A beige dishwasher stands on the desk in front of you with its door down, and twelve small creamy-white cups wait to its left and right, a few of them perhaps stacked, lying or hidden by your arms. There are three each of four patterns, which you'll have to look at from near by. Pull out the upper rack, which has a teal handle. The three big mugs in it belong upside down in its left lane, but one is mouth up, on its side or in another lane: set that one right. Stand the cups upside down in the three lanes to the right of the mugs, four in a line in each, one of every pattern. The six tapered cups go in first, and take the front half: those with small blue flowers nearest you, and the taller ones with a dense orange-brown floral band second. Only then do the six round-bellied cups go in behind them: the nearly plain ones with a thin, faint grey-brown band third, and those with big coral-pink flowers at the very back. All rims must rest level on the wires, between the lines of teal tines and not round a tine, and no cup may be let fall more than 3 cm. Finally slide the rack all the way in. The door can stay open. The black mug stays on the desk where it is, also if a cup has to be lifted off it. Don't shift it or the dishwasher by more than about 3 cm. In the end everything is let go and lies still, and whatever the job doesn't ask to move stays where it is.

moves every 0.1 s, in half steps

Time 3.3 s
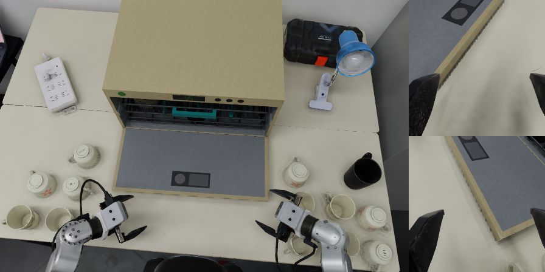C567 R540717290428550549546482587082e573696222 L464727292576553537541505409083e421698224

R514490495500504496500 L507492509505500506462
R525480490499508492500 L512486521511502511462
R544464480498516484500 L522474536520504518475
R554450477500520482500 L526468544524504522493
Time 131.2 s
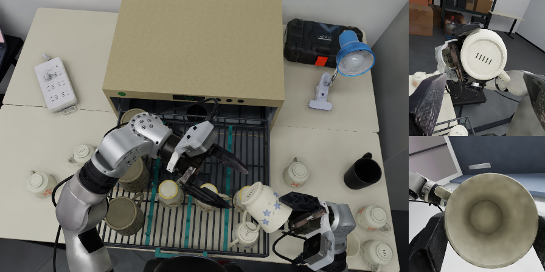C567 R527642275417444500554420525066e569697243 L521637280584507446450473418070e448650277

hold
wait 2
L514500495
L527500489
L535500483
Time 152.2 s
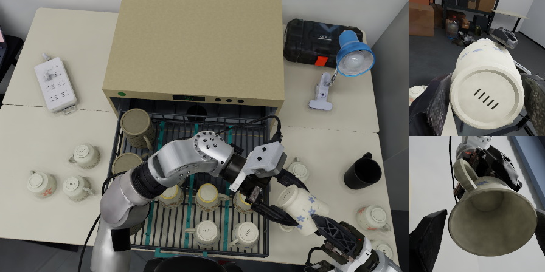C567 R544644275423467554511409460076e577686217 L546638272584509447450474417059e466650279

R551518461 L481490512
R553522463493504509500 L471494515506502503490
R549522469483508516500 L467502515513506509490
R542526480474512521500 L459518514522510516490
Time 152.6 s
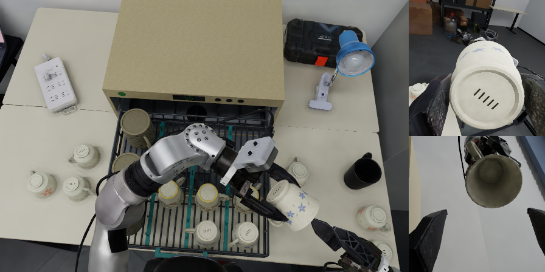C567 R553650271427467561515407468076e575686210 L542637274582513444448477418059e464648278

R539528486470514523500 L453528517528510519490
R536534495468516523500 L443542517534510521490
R532536501468518523500 L441552516536512523490
R529540507468518523500 L439562510538512524490
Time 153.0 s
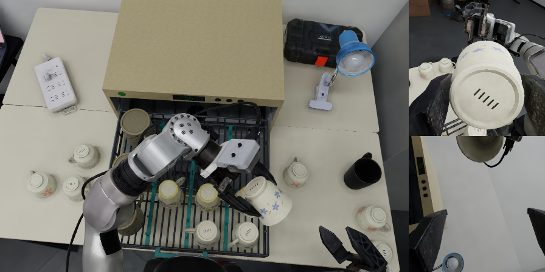C567 R560657270439472574525404485076e571685201 L532644276576532443444486418059e460646277

R527544511468518523500 L440570506537510527490
R517530510479512516500 L458552504526506520490
R515534513479512516500 L462554500524506520490
R516540517475514516500 L456560500524508520490
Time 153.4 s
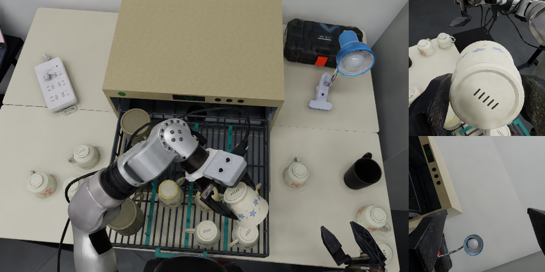C567 R563663271449478583535406497076e568685197 L523654276568550446441493419059e453646276

R516540517475514516500 L456556502524506518490
R512540519477512516500 L458558498524506520490
R512544521475514516500 L453562496524506522490
R512544519477514516500 L454558500522504520490
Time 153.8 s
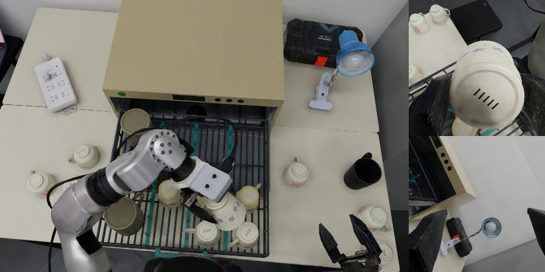C567 R565671275457486589544411507076e567684195 L514665276560564452439498421059e446647275

R510546523475514516500e491504491 L456562498522506520490
R510548525475514516500 L451564497524506522490
R510546525475514516500 L452562499522504520490
R508548525475514516500 L451562497522504522490
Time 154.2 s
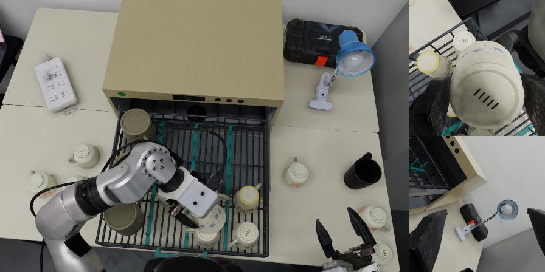C567 R567678279466495594554417515076e566684194 L505675275550577459436501423059e439649272

R509550527475516516500 L449564497522506522490e466498477
R506548526475514514500 L449562497520506522490e467496475
R507550527475514514500 L447564497518506524490
R505550530475514516500 L445566495518508524490
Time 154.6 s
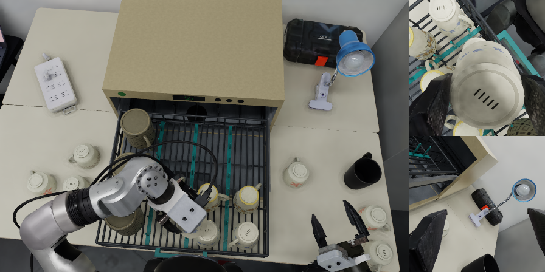C567 R568686283474506596563425522076e568683195 L496686274538587467433501426059e434649268

R505548528475514516500 L443560497520506524490
R505552532474516521500 L442560498518508524490
R506558538470520525500 L437558496517510527490
R502544526478514518500 L456542498512506519490
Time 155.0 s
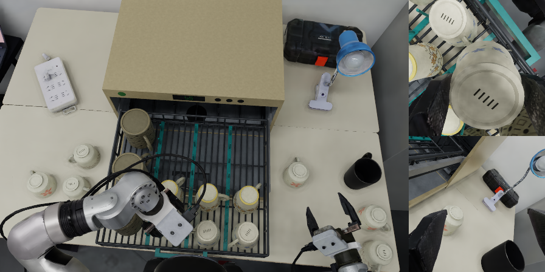C567 R568695289481519596572436526076e571682199 L485696274524594476429500429059e429650265

R502548526476514518500 L468530499507504515490
R505552532474518521500 L476524500505504512490
R502562542466520525500 L480518502503502508490e495492488
R502568540463522530500 L488510501e499488490
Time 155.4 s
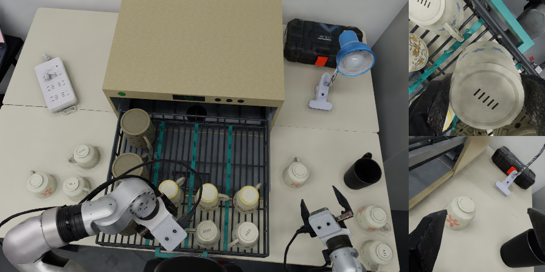C567 R568703296487532594582450528076e575681206 L481699274517596479427498432059e428650263

R501570536461520530500 L496506500
R505572534461522530500 L498508498
R505570530460520528500 L500504502
R502564526460520528500
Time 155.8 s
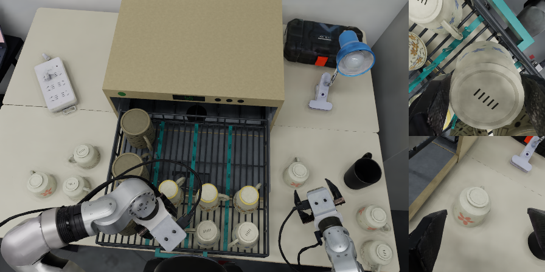C567 R568712304490549587592470527076e578681218 L481699274517596479427498432059e428649262

R503548514470514519500
R503542510473512517500
R501534510477510514500e497514536
R500526516479510516500
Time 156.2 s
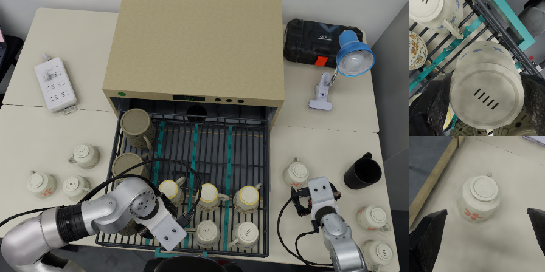C567 R567718307491560579596484524076e579682225 L481699274517596479428497431059e428648263

R501522508483508512500 Le501488494
R501518506485506509500 Le501486494
R499514508487506511500
R497512510487506511500 L498504498
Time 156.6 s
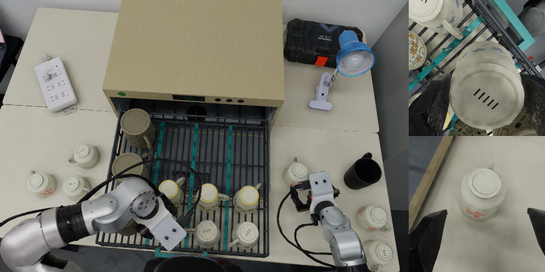C567 R568721308490567574598492520076e578684230 L481700274517596478428497431059e428647262

R497512508487506511500
R497510508489504511500
R497508508489504511500
R497502506495502507500
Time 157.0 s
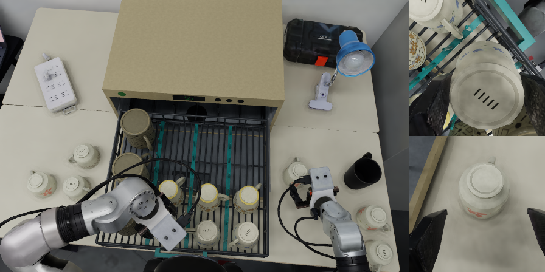C567 R568723309489572569598499517076e578684234 L480700274517596478428497431059e428647262

R496498504
R496492504
R496490504
R496490504
R497490506
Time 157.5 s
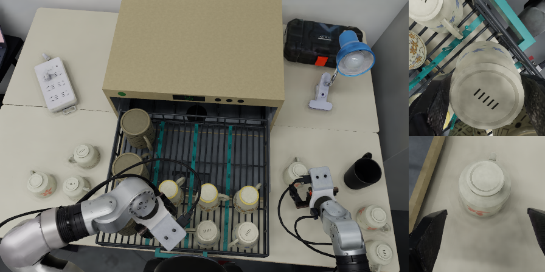C567 R568724309489573568599500517076e577684235 L480700274517596478428497431059e428647262

R497490506
R496492504
R496494504
R498496502
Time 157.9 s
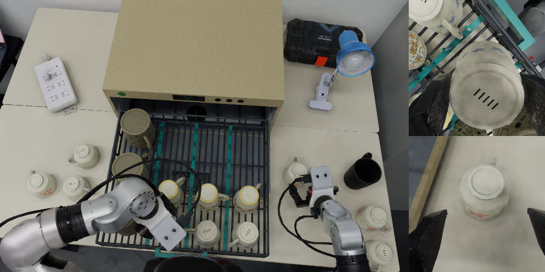C567 R567723310488572569598500517076e577684235 L480700274517596478428497431059e428647262

hold
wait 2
R499510512498500500500 L504516498
R496520524496500502500 L506534497
R497534530 L504550498
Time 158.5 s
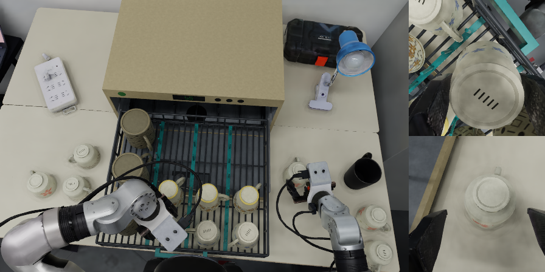C567 R566723313486571569598502518076e576685238 L481703273518596478428497431059e428648262

R504542522494502497500 L502550500502500500490
R504536520496502496500 L498544502
R505524514 L498530502
R503520512 L498524502
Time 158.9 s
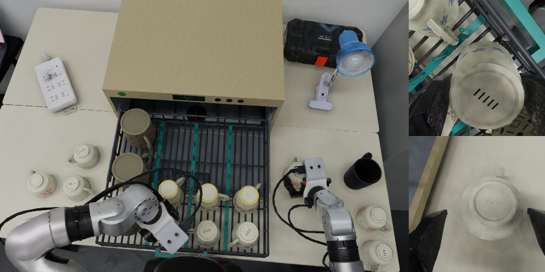C567 R565728317486573568598502517076e574688242 L482709273518596478428498431059e428650264

R503518510 L500522502
R501516512 L498522502
R503516510 L498522502
R503512506 L498516500
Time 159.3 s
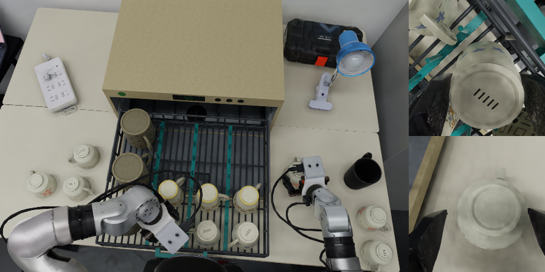C567 R565731318487573567599502517076e573689244 L482713273518596478428498431059e429651265

R501510508 L500514500
R499510510 L498516500
R499510508 L498514500
R502508504 L498512500
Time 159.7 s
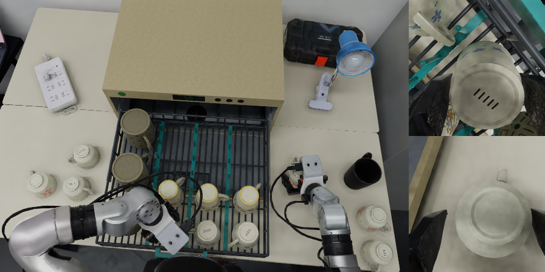C567 R565732319487573567599502517076e573689245 L482714273518596478428498431059e429651265

R502504502500498498469 L498508500502500502514
R500504502500498498469 L498508500500500502509
R500502502500498498481 L498506498500500502506
R500502502500500498483 L498504500
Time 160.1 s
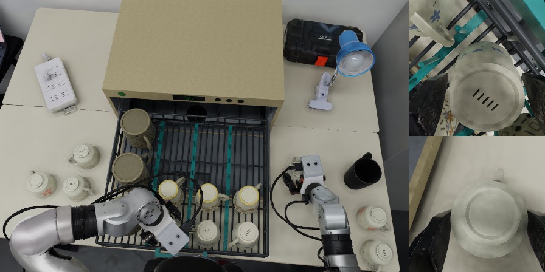C567 R565732320486573567598502517064e572689245 L482715273518596479428498431068e429652266

R500502500500500498483
R502502500500500498483
hold
hold
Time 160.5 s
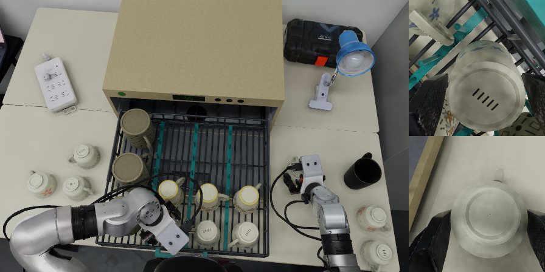C567 R565732320486573567598502518064e572689245 L481715273518596479428498431068e429652266

hold
hold
R500490498 L500490500
R500478498 L500478500
R496454502500496502490 L500454500
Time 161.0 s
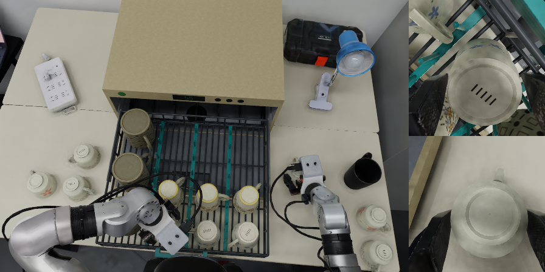C567 R565731319487574566598501518064e573688245 L481713273517596480428498431068e428651265

R491430509505494506490 L502438502
R478400520511482511490 L493422511502496496500
R466390523513474515490 L482414522503492494500
R456378528516466517490 L460412544515486493510
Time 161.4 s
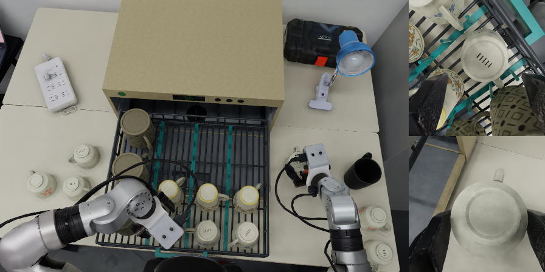C567 R562715322476569568596504529064e574682248 L478701277519597483431501428069e426648260

R451378529516464517490 L445418559523484492510
R452398527513466511490 L438440562528486497506
R456420522511472507490 L441460560528492501500
R456434520508474503490 L445472553528496503500
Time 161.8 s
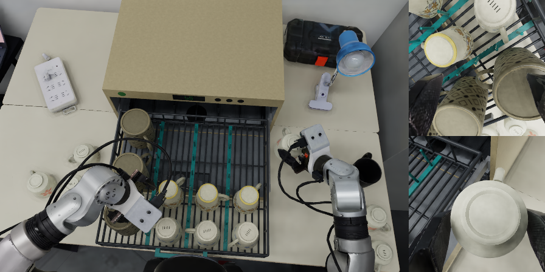C567 R553698327459562567588508547064e573674254 L468692287521598498437512424077e422649253

R465452515506482503490 L461480538520498502500
R457464514504480500490 L459488536520498504500
R443470515504478498490 L453494537523500508500
R426464521506474495490 L440496544527500509500
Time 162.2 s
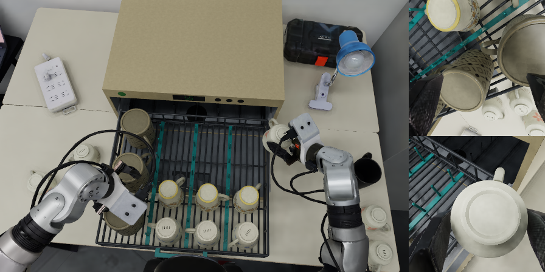C567 R544691330450560562581506559064e569671259 L460691294518598511437520425077e420650250

R449474515504482496490 L459498532521502506500
R449490513501484494490 L457504530519504508500
R439498512499482492490 L451510531521504510500
R417500514499478490490 L437514536523504512500
